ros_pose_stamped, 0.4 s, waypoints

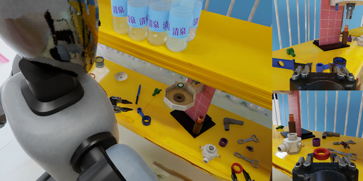R 524 -311 36, 61 77 -21, 78 -62 1, 44. L 359 243 56, 82 -52 -25, -53 -85 1, 44. Camera -61 -361 924, 42 56 -71, 80 -60 0
right_pose: {position: {x: 0.5239, y: -0.3106, z: 0.0364}, orientation: {x: -0.699, y: -0.340, z: -0.567, w: 0.272}}
right_gripper: {position: 0.0438}
left_pose: {position: {x: 0.3593, y: 0.2431, z: 0.0559}, orientation: {x: 0.761, y: -0.215, z: 0.587, w: 0.174}}
left_gripper: {position: 0.0444}

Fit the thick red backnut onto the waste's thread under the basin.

right_pose: {position: {x: 0.5248, y: -0.3163, z: 0.0342}, orientation: {x: -0.702, y: -0.337, z: -0.567, w: 0.268}}
right_gripper: {position: 0.0335}
left_pose: {position: {x: 0.3590, y: 0.2428, z: 0.0560}, orientation: {x: 0.761, y: -0.215, z: 0.587, w: 0.174}}
left_gripper: {position: 0.0434}
